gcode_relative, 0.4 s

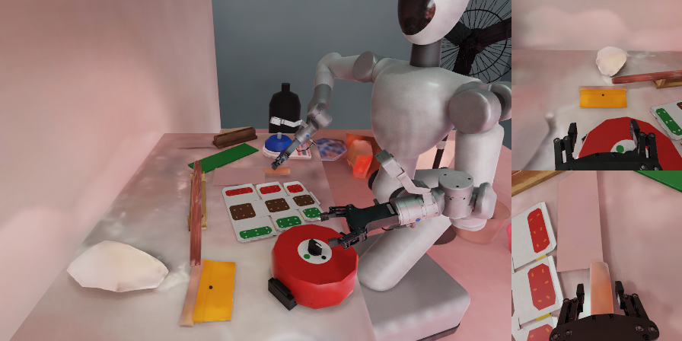R 368 -256 45, 70 -2 -71, -31 -91 -28, 42. L 464 320 212, 92 -26 -30, -26 -96 4, 70. Camera 762 745 646, -25 -82 -51, -95 30 -1

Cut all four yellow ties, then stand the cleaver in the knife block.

T1 G91 G1 X7.3 Y-0.9 Z-11.2 A0.0 B0.0 C0.0 S42.9
